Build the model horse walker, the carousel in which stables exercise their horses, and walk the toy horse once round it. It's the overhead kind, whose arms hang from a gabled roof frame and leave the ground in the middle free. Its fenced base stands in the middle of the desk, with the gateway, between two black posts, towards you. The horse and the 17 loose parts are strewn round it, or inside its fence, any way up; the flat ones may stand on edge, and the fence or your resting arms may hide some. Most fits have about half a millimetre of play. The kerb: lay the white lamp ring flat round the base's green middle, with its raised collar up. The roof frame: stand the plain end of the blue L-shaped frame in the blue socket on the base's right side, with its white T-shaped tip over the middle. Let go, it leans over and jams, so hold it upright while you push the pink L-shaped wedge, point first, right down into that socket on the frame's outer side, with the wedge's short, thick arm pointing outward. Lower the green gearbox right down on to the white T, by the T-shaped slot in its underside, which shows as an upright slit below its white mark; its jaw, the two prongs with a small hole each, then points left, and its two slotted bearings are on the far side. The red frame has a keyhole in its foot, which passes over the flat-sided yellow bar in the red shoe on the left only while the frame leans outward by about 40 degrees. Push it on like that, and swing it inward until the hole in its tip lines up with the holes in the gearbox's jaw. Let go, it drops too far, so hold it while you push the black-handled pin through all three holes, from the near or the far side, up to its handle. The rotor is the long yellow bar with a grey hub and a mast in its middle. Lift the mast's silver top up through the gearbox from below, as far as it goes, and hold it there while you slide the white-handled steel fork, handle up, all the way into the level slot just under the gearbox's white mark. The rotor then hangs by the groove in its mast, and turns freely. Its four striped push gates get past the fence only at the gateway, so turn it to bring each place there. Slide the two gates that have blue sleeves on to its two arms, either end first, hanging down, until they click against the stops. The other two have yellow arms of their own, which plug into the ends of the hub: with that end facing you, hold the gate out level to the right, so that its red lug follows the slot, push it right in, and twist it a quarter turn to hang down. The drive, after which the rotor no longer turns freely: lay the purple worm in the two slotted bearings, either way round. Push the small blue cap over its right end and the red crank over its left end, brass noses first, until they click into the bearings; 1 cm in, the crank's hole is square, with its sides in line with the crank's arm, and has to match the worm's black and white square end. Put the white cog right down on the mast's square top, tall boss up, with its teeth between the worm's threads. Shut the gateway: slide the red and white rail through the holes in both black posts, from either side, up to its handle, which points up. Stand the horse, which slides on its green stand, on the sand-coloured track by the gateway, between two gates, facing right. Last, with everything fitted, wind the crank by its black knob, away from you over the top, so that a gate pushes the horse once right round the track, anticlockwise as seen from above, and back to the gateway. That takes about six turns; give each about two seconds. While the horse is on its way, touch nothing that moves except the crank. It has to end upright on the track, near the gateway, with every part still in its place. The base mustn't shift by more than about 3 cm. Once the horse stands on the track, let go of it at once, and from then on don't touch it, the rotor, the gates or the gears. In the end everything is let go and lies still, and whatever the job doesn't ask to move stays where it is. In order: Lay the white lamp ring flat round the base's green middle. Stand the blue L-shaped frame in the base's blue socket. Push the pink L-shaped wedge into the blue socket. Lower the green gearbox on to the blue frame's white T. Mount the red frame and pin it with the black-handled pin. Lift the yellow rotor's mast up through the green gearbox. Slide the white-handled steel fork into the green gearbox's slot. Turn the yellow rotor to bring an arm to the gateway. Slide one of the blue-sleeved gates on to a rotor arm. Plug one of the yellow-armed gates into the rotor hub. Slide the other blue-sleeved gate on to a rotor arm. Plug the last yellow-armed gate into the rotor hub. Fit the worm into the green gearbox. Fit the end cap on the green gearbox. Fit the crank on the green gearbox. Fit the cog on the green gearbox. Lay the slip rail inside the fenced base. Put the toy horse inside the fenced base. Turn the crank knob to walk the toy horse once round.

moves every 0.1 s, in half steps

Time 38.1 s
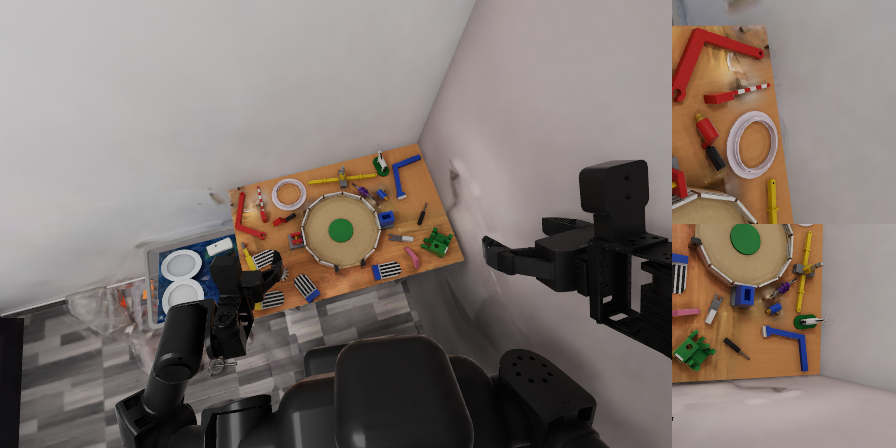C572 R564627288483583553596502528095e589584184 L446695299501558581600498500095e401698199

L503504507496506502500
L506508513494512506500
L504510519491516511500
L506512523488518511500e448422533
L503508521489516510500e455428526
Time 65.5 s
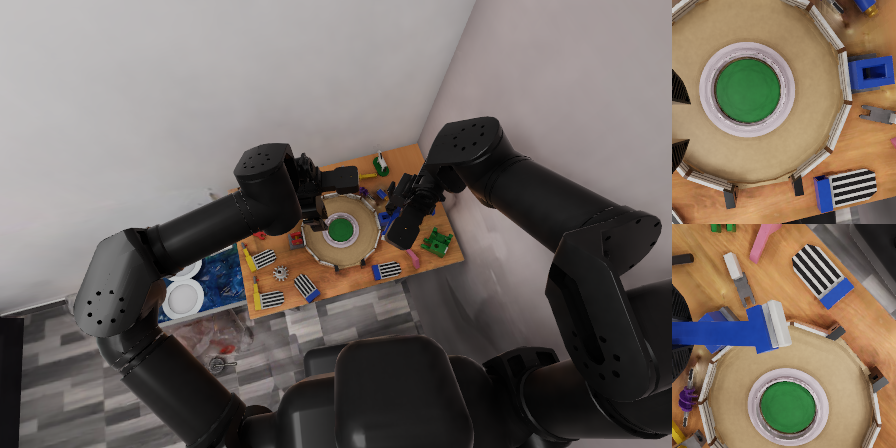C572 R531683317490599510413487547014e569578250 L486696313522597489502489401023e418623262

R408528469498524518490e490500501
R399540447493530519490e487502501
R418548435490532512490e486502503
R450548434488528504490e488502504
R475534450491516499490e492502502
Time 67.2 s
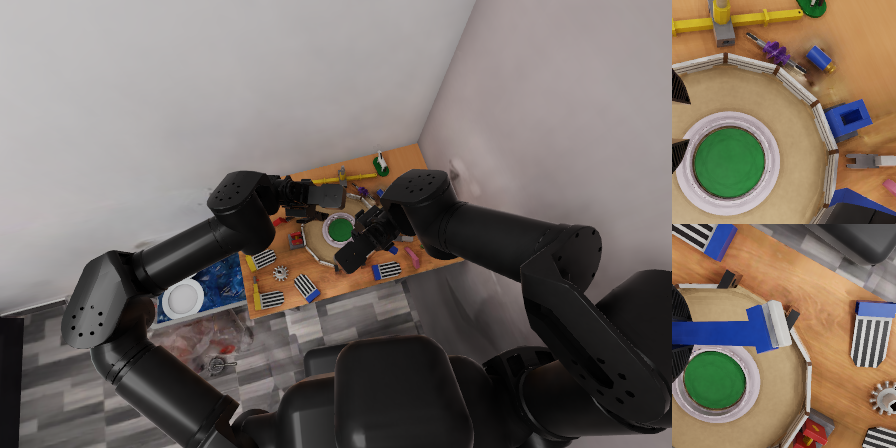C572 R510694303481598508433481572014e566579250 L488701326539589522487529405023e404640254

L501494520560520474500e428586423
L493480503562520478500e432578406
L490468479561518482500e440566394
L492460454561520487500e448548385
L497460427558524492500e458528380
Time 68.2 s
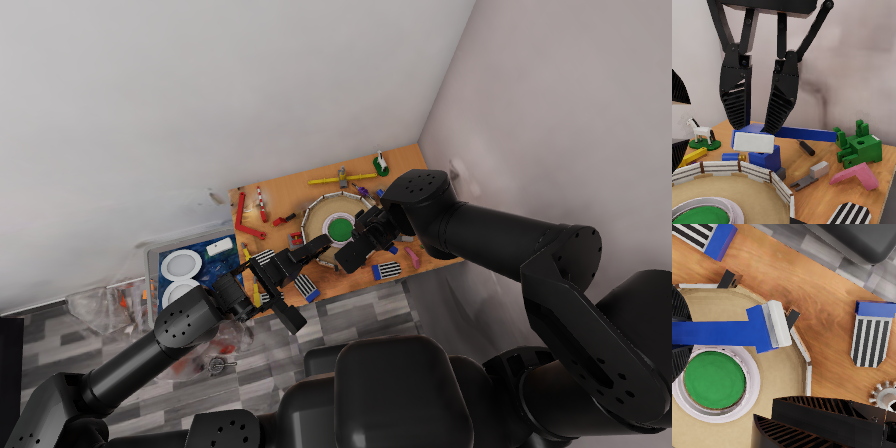C572 R510694303481598508433481572014e566579250 L491685297574537556467593482023e383653205

L520508420512520508500e499478457
L513506451506512506500e501484477
L505502482503506502500e501492491
L500500496
hold
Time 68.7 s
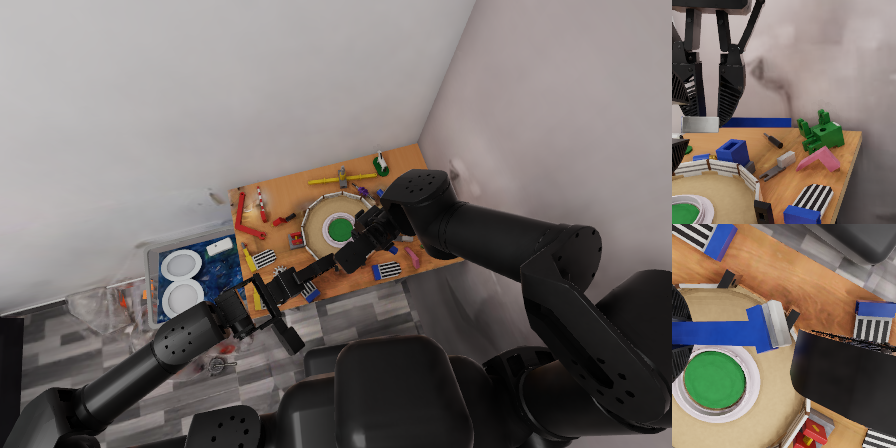C572 R510694303481598508433481572014e566579250 L494686289577537552463592489023e383651200

hold
hold
L510508511e500514519
L538524529e502546563
L565534540497502501500e512572596
L561530527e515562581
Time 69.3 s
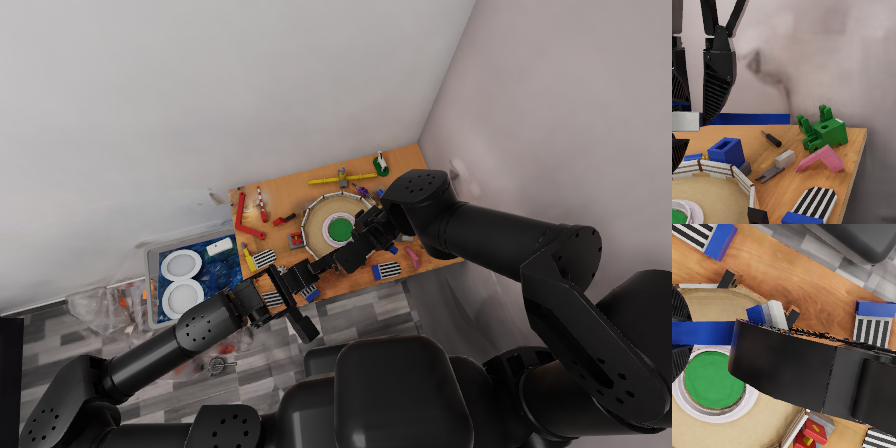C572 R510694303481598508433481572014e566579250 L500691294577538552461592489023e384659211

L528512511e508528536
L506504502
hold
hold
hold
L500500500498500499477
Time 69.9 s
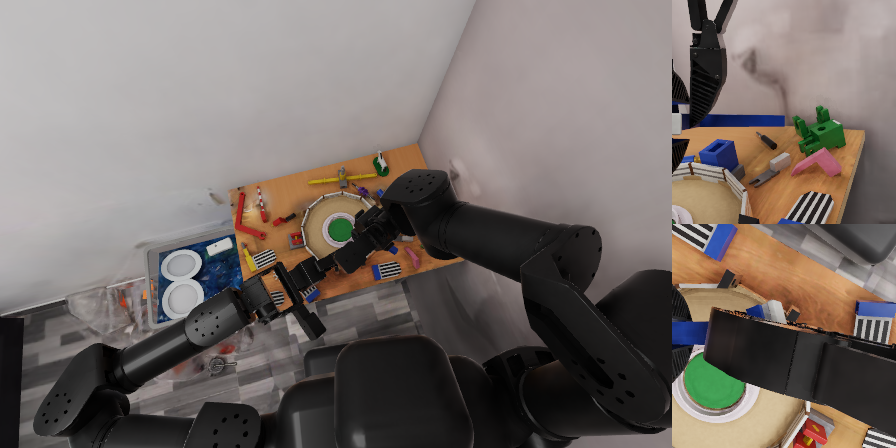C572 R510694303481598508433481572014e566579250 L504692295577538551462592489019e385662216

L500500500498500499477
L500500500500500500485
L500500500500500500489
L500500500500500500489
L502500501500500500489
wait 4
R498500499500500500514
R498500499500500500512
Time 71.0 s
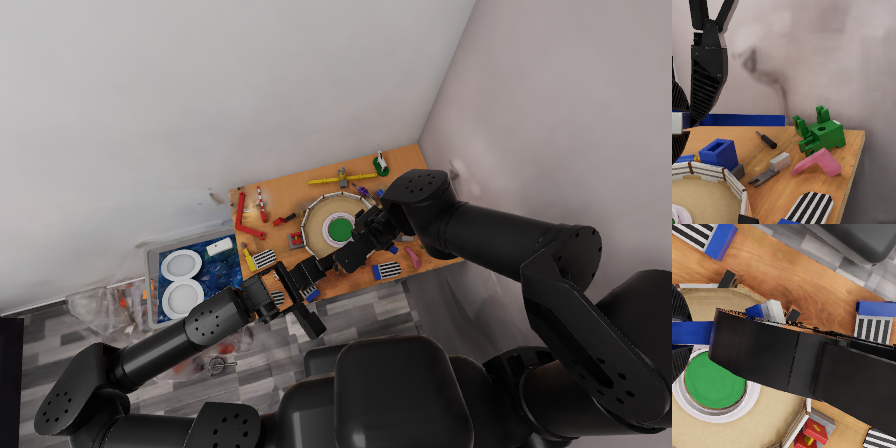C572 R509694303481598508433481572019e566579250 L504692296577538551462592488012e385662216

R500500500500500500510
hold
hold
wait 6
R504478500e511494486
R512436496e530482460
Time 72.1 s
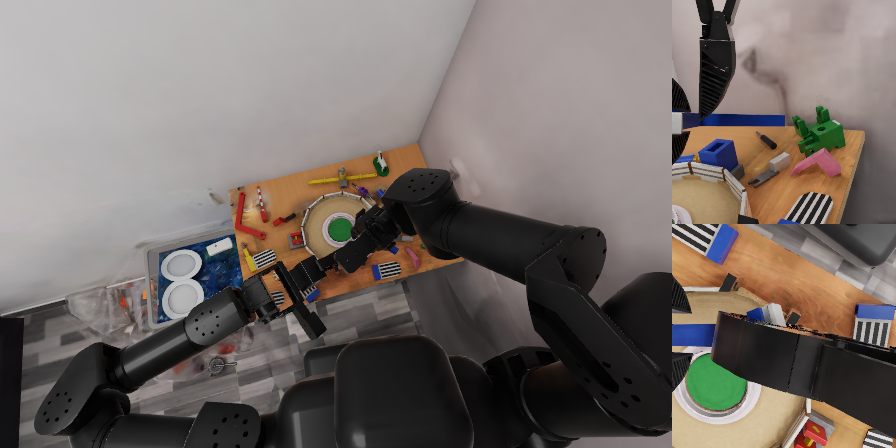C572 R511691302482598507433482572025e567578249 L504692296577538551462592488012e385662216

R512422496e534480451
R504454500e518490471
R502488501
hold
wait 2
R504502500e503500499
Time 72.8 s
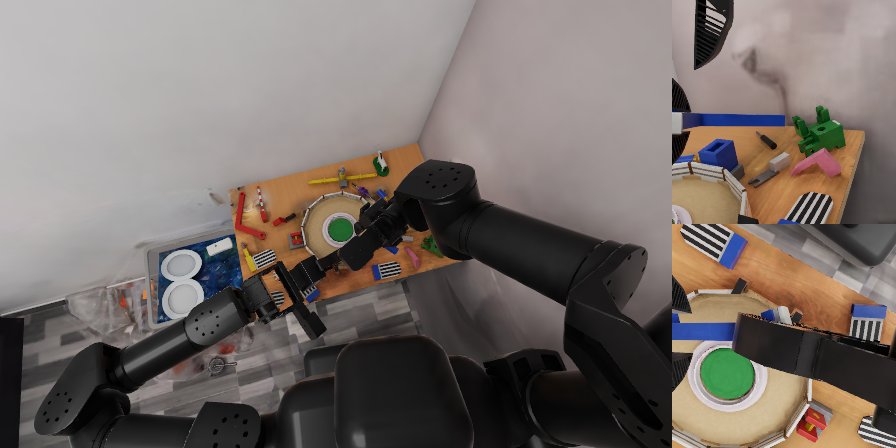C572 R512684302481598508433481572025e571576244 L504692296577538551462592488012e385662216

R518510505503498495500e502500501
R536522511508496488500e502500501
R551532516510494485500e501500503
R568540520512492482500e500502504
R581544522515490476500e500502504
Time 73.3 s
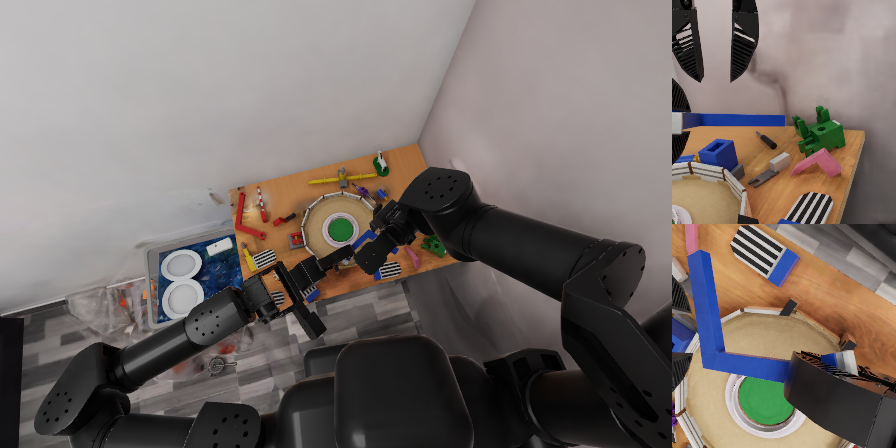C572 R522689306491598515428483567025e571576244 L504692296577538551462592488012e385662216

R587544523516486475500e498502506
R590544523516482475500e497502508
R592542524519480474500e497502508
R587538520519474474500e497502508
R578534515515470476500e497504508
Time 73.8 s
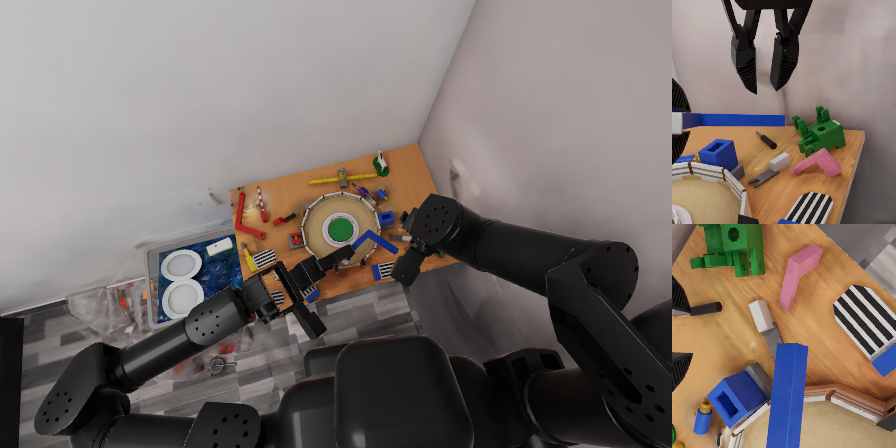C572 R547700314510593536412492546025e571577246 L504692296577538551462592488012e385662216

R567532510512466477500e496504509
R556532505511462479500e498504511
R541532496510460485500e499504509
R528530487506460487500e497502508
R515530476504458491500e497502508
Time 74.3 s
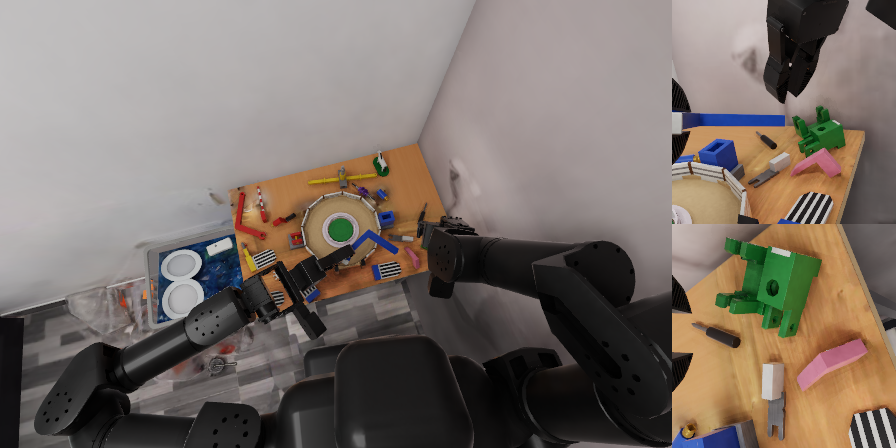C572 R557707315507587549400503509025e570578248 L504692296577538551462592488012e385662216

R501530469500458496500e498502506
R494530458497460498500e498502506
R486528455496460500500e498502506
R484526451494464501500e498502506
R482522450493470503500e498502506
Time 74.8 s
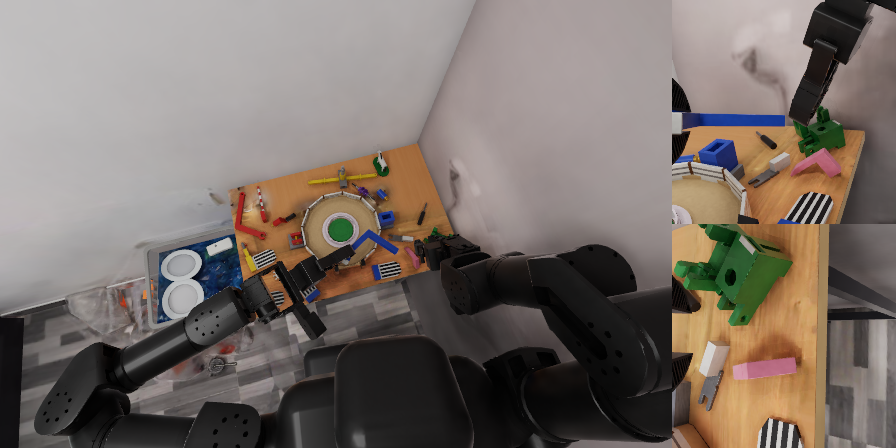C572 R554712306491587548403503475025e570578249 L504692296577538551462592488012e385662216

R481518452493474503500e498502503
R482516458495478504500e498502503
R488512466496484502500e500502504
R495508478497492501500e499500502
R497502491e500500500
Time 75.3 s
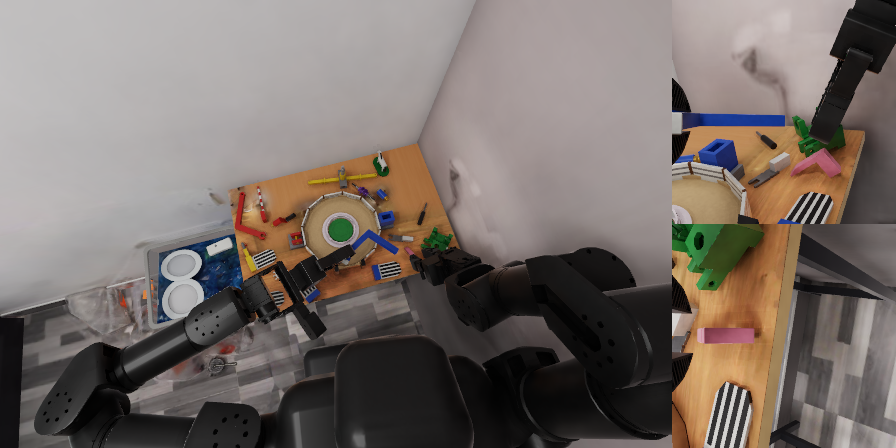C572 R550715297481589542409500458025e570579250 L504692296577538551462592488012e385662216

R498502496
hold
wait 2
R495514508e495510523
R487546527e485538571
R482574536e477564606
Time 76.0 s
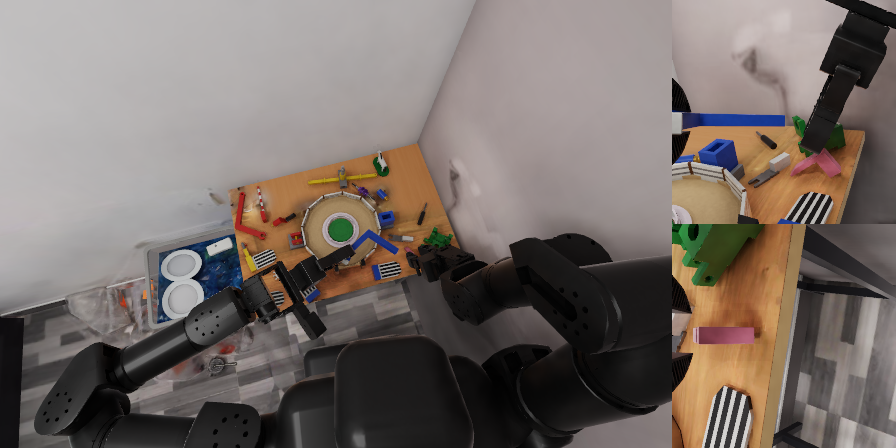C572 R548721301480588543409500458025e568582258 L504692296577538551462592488012e385662216

R485570524e481560588
R494536506e490530541
R497510501
hold
hold
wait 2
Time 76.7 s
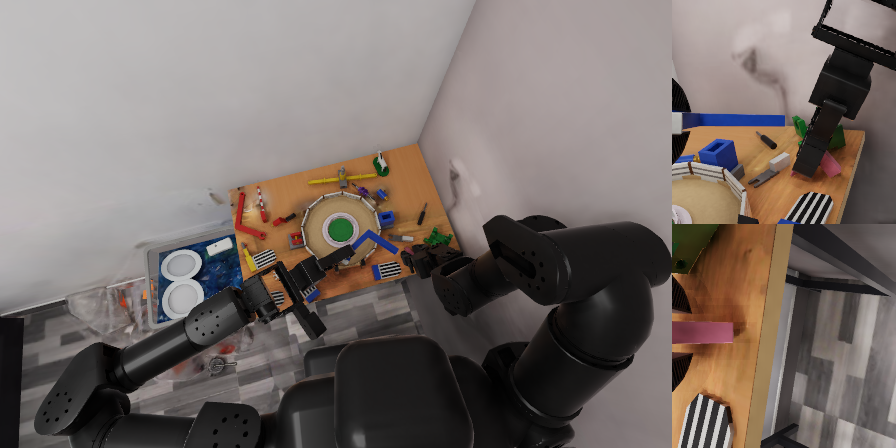C572 R546728303481589542409500458025e566589268 L504692296577538551462592488012e385662216

R500500500500500500475
R500500500500500500475
R500500500500500500483
R500500500500500500490
R500500500500500500490
R500500500500500500490
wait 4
R500482500e507482478
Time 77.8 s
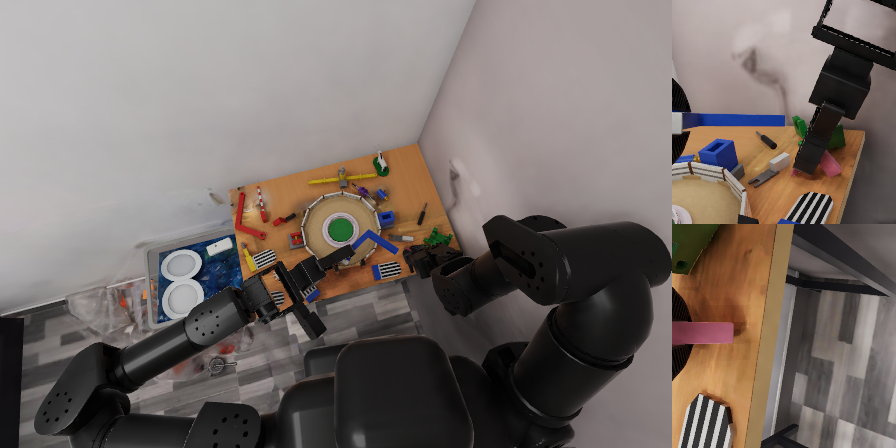C572 R547728302481589541409500458011e566589267 L504692296577538551462592488012e385662216

R500448500e516456439
R498436503e519450426
R496462507e511474457
R498488503
hold
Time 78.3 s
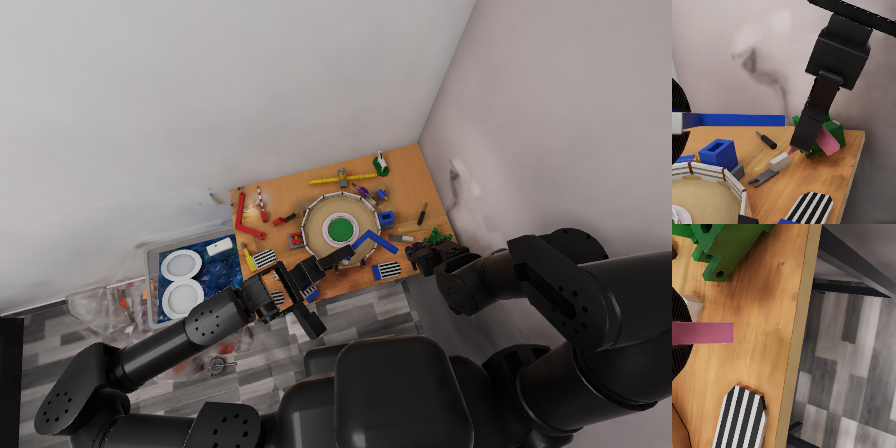C572 R546719303481589542409500458011e569582258 L504692296577538551462592488012e385662216

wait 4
R501500506e502502501
R503502525e501506510
R506504554501504498490e499512521
R507506578500508496490e497518531
R506506594500510496490e495524537
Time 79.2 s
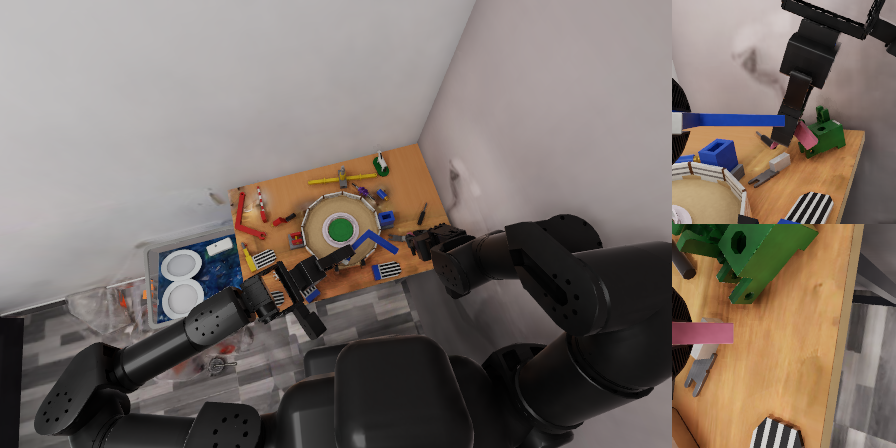C572 R548720312483589542408501461011e569584260 L504692296577538551462592488012e385662216

R503504609501510498490e495530542
R503504614501510498490e495534544
R502502615503512499490e494536546
R501500610502512501490e495538544
R499500604499512502490e496540543
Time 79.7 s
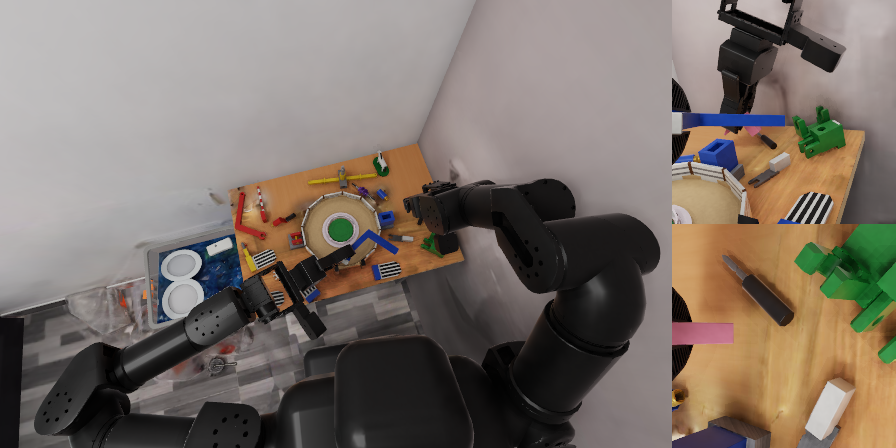C572 R549721339489589543405502470011e567592271 L504692296577538551462592488012e385662216

R497498593501510503490e497538538
R496496581501508503490e495534533
R495496563499508502490e497530527
R495496549501506503490e497524519
R496498528e500514512
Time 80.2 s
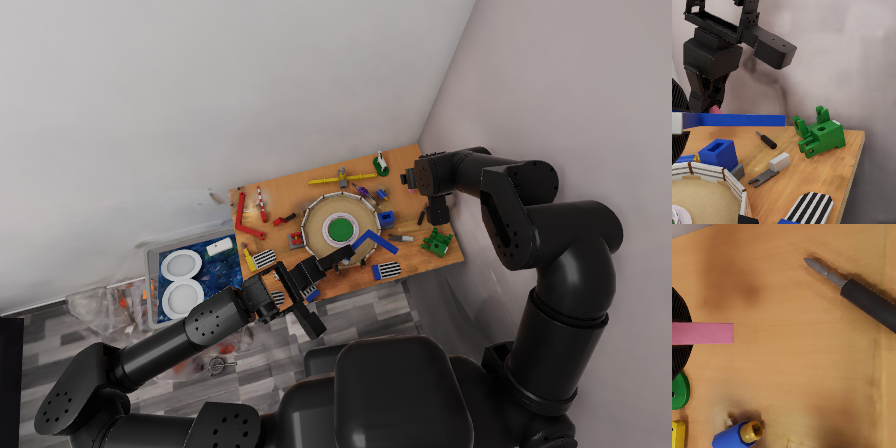C572 R548719359490589544402500478012e567600279 L504692296577538551462592488012e385662216

R501502510e500506504
hold
hold
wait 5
R499514502e498508506
R500542500e498524518
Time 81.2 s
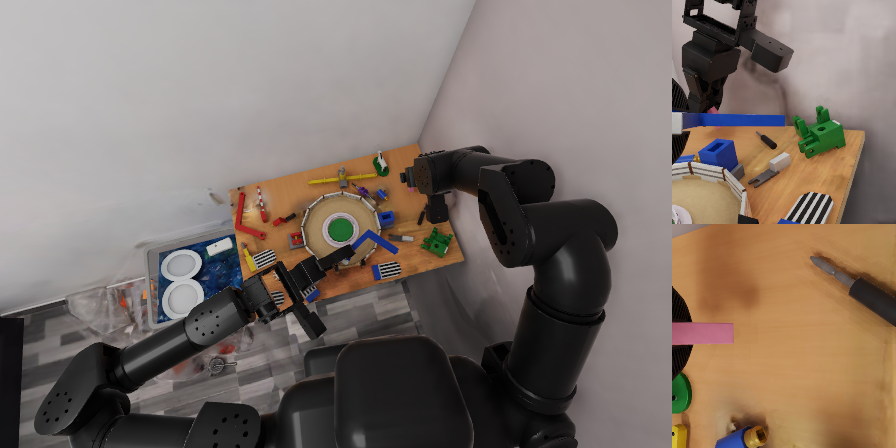C572 R548720360490589544402499478012e566601280 L504692296577538551462592488012e385662216

R502550497e499528521
R502530494e500516512
R501508498
hold
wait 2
R500504500
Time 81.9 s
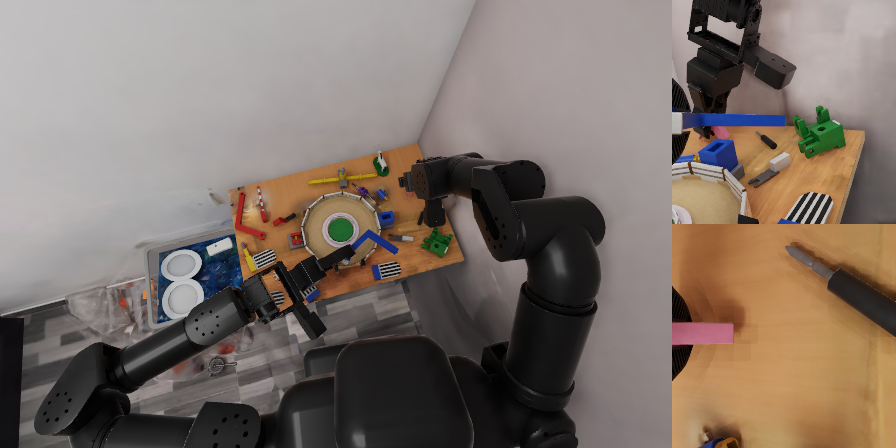C572 R548727359490589544402500478012e566605282 L504692296577538551462592488012e385662216

R500508500
R500506500e538508508
R500506500e549510508
R496506500
R495506497499500502520
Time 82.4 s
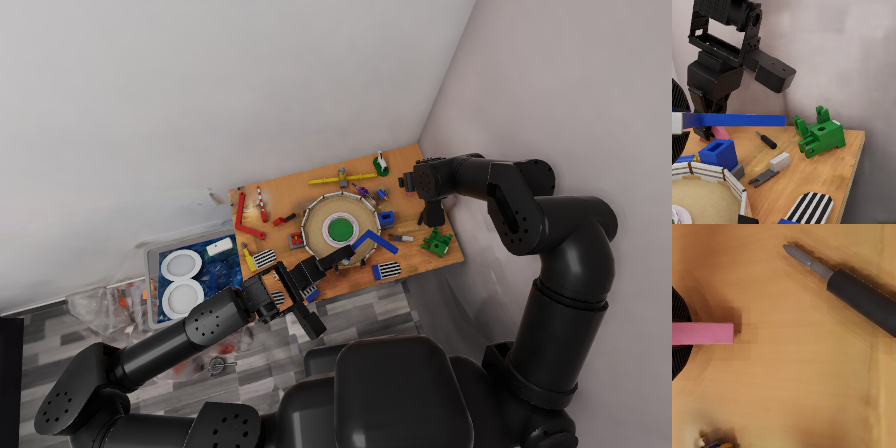C572 R548728360490589544402500478013e572607284 L504692296577538551462592488012e385662216

R500500500500500500520
R500500500500500500517
R500500500500500500507
hold
hold
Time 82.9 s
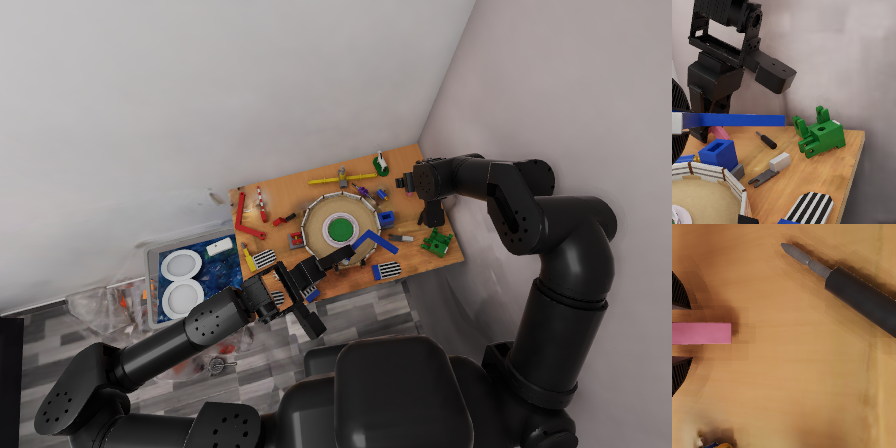C572 R548728360490589544402500478030e573606283 L504692296577538551462592488012e385662216

hold
R503480492e505482489
R506444475e513452465
R508432469e515446458
R505460484e509468475
R502490494
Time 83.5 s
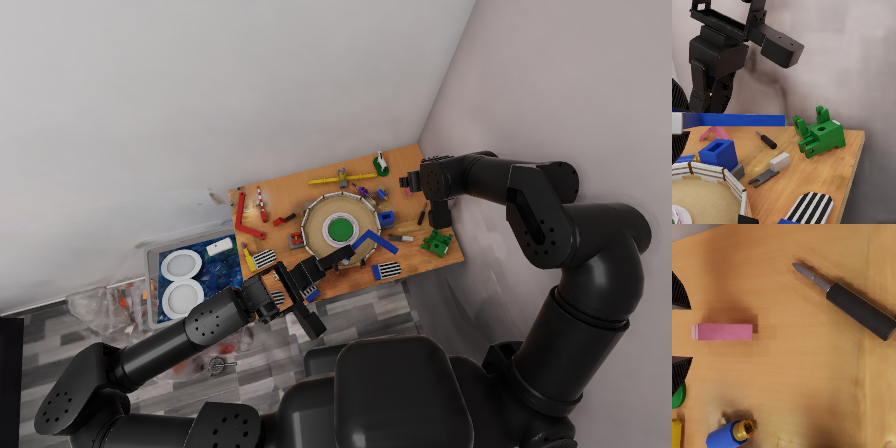C572 R549719356490589544402500478030e574599278 L504692296577538551462592488012e385662216

R502500497
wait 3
R501502498e498498499
R500504493504500500500e496496495
R497508486508498503500e493490493
R499512476509498504500e490488489
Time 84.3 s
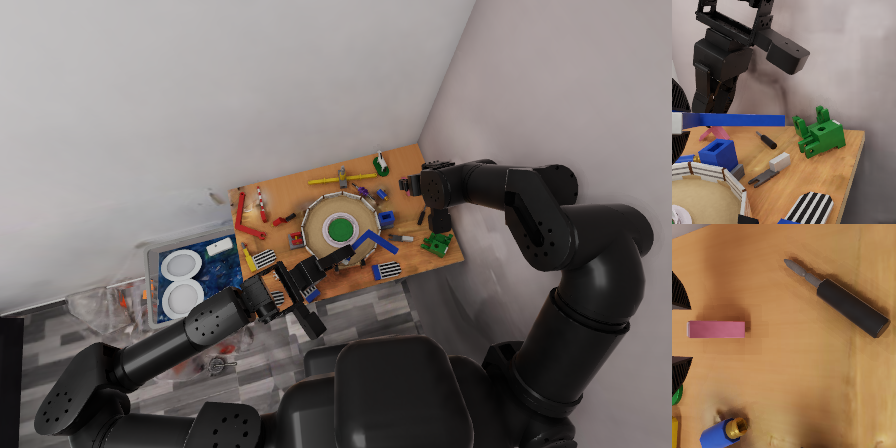C572 R548720354488587548403499478030e573598277 L504692296577538551462592488012e385662216

R502510471512500503500e487486487
R505506463515500503500e484484485
R510500459515498503500e485482483
R514498457514498504500e485484483
R515492458515500503500e486486484
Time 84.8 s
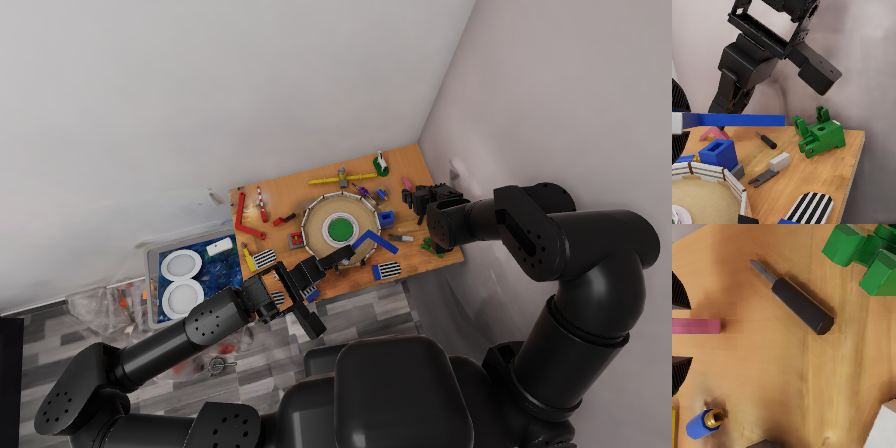C572 R550719346485578561403499477030e570594273 L504692296577538551462592488012e385662216

R516490460512502500500e488486485
R513490468509500501500e490490489
R509492482e495494492
R504498491e498496496
hold
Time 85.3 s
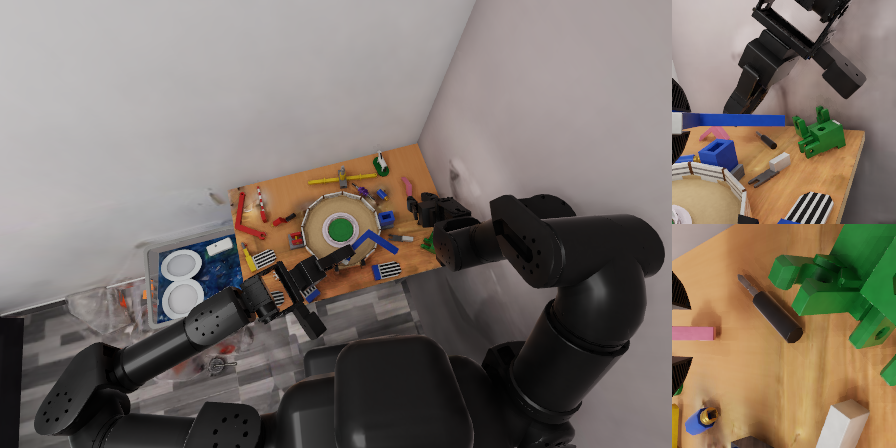C572 R552717341485575565403500477030e568593272 L504692296577538551462592488012e385662216

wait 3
R494518520e497520519
R486558558500502500500e490558556
R485572564e488572563
R489544531e493542533
R498514506
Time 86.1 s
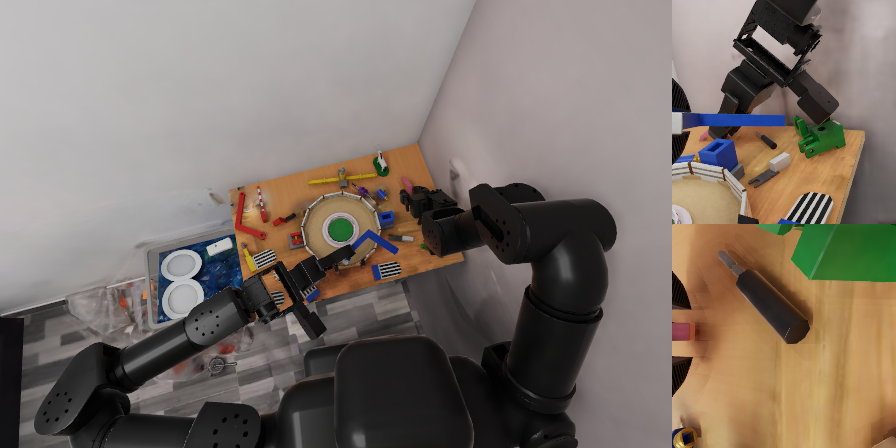C572 R550727350485574565402500478030e567602280 L504692296577538551462592488012e385662216

hold
hold
hold
hold
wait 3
R500500500500500500470
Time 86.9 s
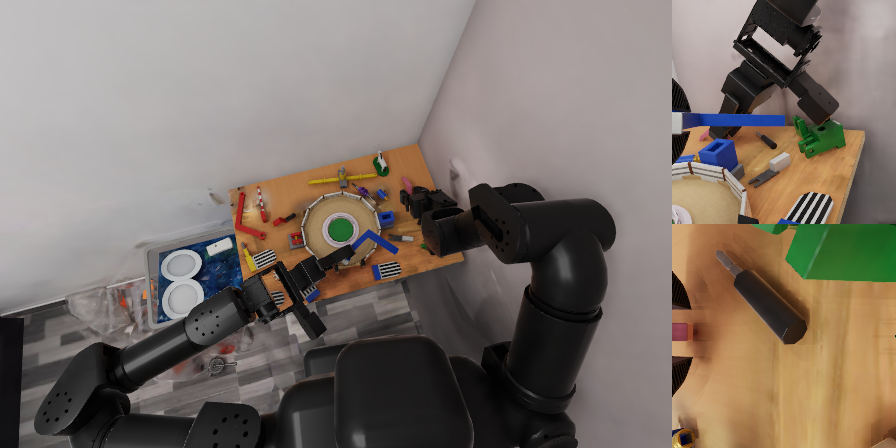C572 R550727350485575565402500478026e567602280 L504692296577538551462592488012e385662216

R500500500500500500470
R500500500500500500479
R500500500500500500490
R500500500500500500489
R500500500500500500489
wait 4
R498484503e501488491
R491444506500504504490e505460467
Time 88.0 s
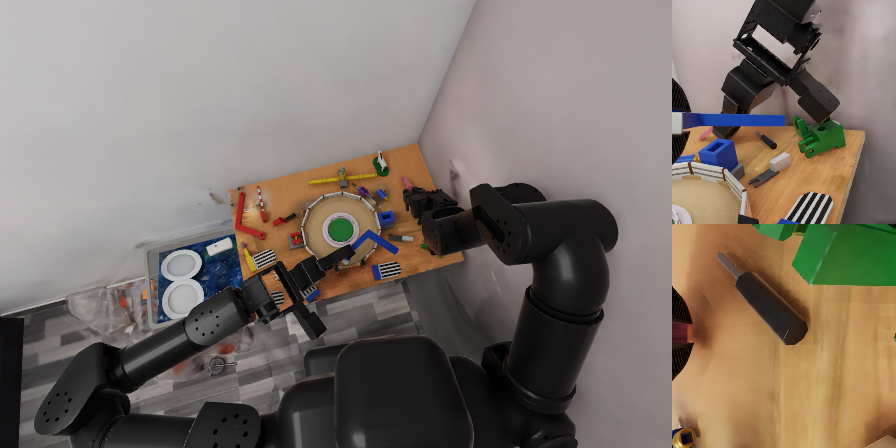C572 R550725350485575564402499479012e567600278 L504692296577538551462592488012e385662216

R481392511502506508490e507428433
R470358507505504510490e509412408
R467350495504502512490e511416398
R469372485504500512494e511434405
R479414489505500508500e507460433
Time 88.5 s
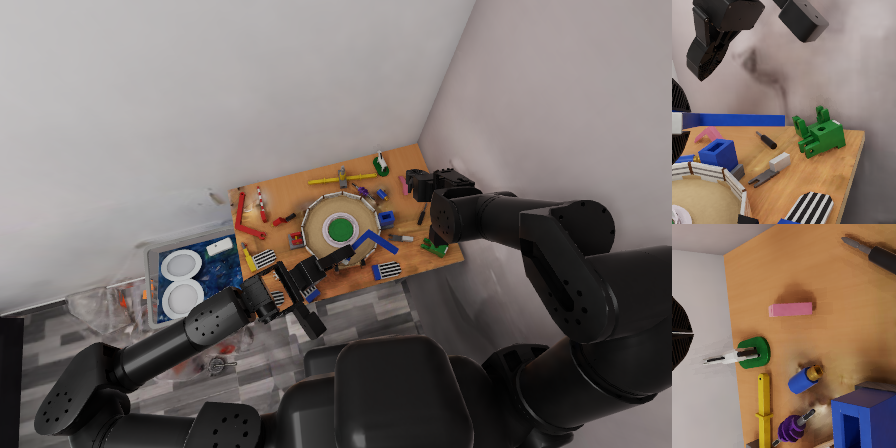C572 R544695349481573566402491482000e569583259 L504692296577538551462592488012e385662216

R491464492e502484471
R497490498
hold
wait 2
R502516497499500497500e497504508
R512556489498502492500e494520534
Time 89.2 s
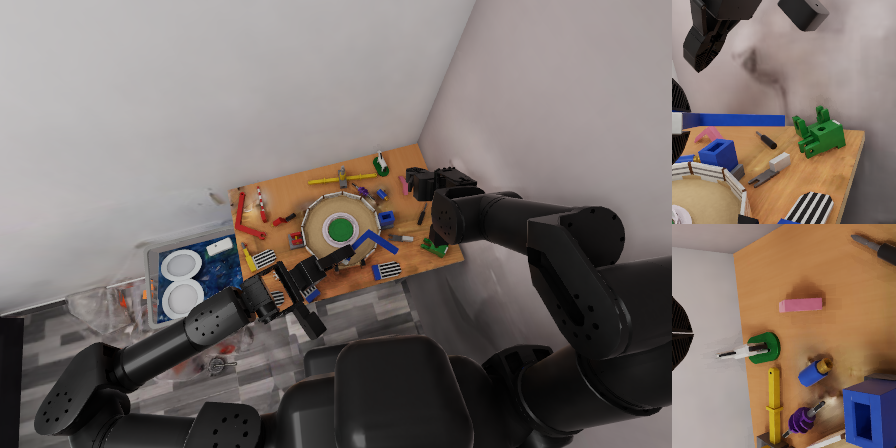C572 R544694349482572567402492482000e569582257 L504692296577538551462592488012e385662216

R521602475497504486500e491538561
R523622460495504485500e488550573
R520612454494502487500e491550566
R512576463495500492500e493536543
R503534481e497516519
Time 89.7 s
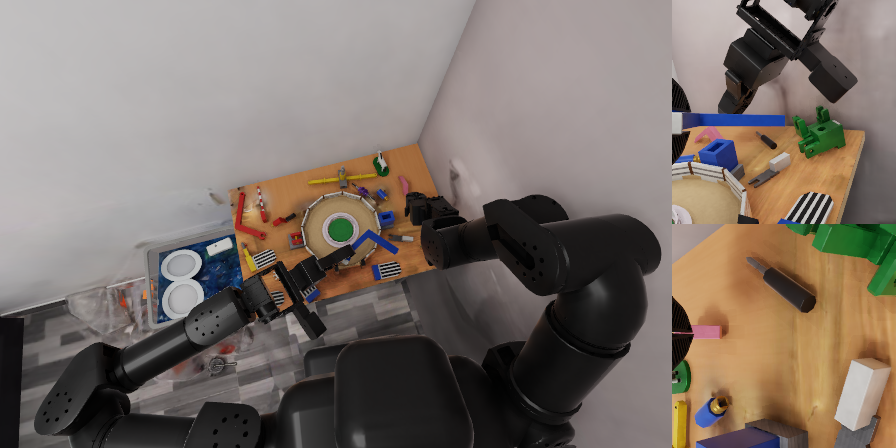C572 R549716341491575566401501485000e567592271 L504692296577538551462592488012e385662216

R502508494
hold
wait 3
R502500501500502500530
R500500500500502500530
R497500501500500500524
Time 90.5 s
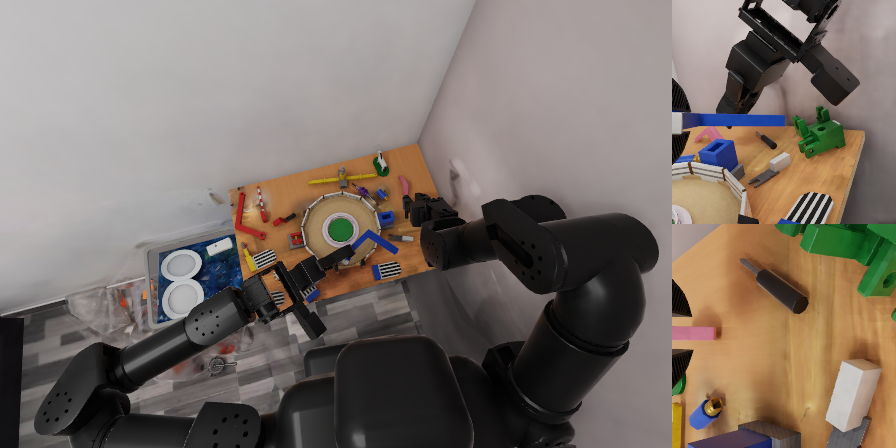C572 R549717341492575566401502485021e567592271 L504692296577538551462592488012e385662216

R497500501500500500509
hold
hold
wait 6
R498520522e494520520
R493560559e488558556
